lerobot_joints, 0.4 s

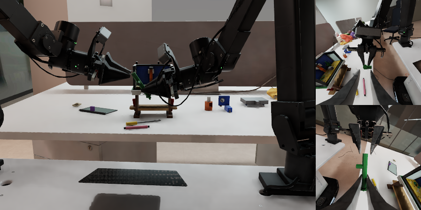R joints 27 99 46 24 -60 -43, 281 6 130, -2 97 -26, 96 8 25, 10. L joints -17 77 36 12 58 42, 264 59 173, 15 -96 -24, -96 -9 -25, 24. Camera -474 -85 264, 97 8 -23, 8 -100 0
{"right_j1.pos": 27.0, "right_j2.pos": 98.8, "right_j3.pos": 45.7, "right_j4.pos": 23.5, "right_j5.pos": -60.1, "right_j6.pos": -42.7, "right_grip.pos": 12, "left_j1.pos": -17.4, "left_j2.pos": 77.2, "left_j3.pos": 36.1, "left_j4.pos": 12.5, "left_j5.pos": 57.9, "left_j6.pos": 42.0, "left_grip.pos": 27}

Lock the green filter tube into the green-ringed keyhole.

{"right_j1.pos": 27.0, "right_j2.pos": 98.8, "right_j3.pos": 45.7, "right_j4.pos": 23.5, "right_j5.pos": -60.1, "right_j6.pos": -42.7, "right_grip.pos": 0, "left_j1.pos": -19.8, "left_j2.pos": 79.4, "left_j3.pos": 36.4, "left_j4.pos": 16.8, "left_j5.pos": 56.5, "left_j6.pos": 39.9, "left_grip.pos": 26}
